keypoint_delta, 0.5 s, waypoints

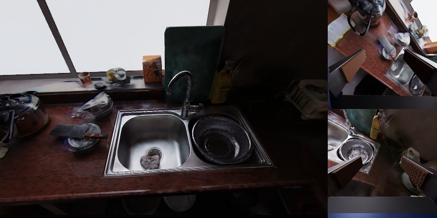R 504 303 305, -1 65 76, 88 -36 32, 75. L -525 316 328, -4 84 54, 66 -38 64, 75. Base. Camera 674, 0 68 73, 100 1 0

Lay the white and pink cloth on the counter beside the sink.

R500500500 L526486583489506497521512474 B500500501
